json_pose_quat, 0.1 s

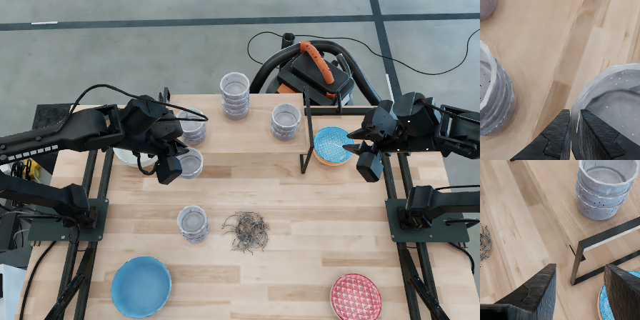R 105 -239 289, 32 66 -67, 90 -43 1, 27. L 112 156 244, 21 -61 -76, -94 -33 1, 6. Camera -298 4 1022, 44 2 -90, 0 -100 -2
{"right": {"position": [0.105, -0.239, 0.289], "rotation": [0.211, -0.771, -0.492, -0.345], "gripper": 0.027}, "left": {"position": [0.112, 0.156, 0.244], "rotation": [0.201, 0.767, -0.541, 0.280], "gripper": 0.006}}

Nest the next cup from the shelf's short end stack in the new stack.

{"right": {"rotation": [0.211, -0.771, -0.493, -0.344]}, "left": {"position": [0.066, 0.150, 0.209], "rotation": [0.224, 0.716, -0.606, 0.263], "gripper": 0.000}}
